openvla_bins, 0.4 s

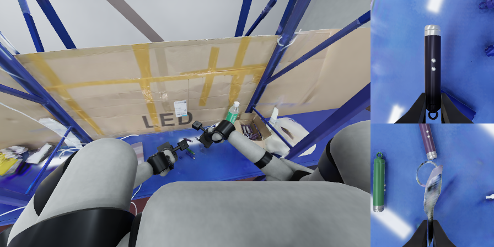R 99 106 691, -29 39 87, 63 -61 48, 4. L -80 153 645, 6 10 99, 49 87 -12, 11. Base. Camera 652, -1 -70 -72

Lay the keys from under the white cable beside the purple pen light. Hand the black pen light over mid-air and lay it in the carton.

94 142 151 114 105 103 0 128 127 125 141 134 178 0 128 128 128
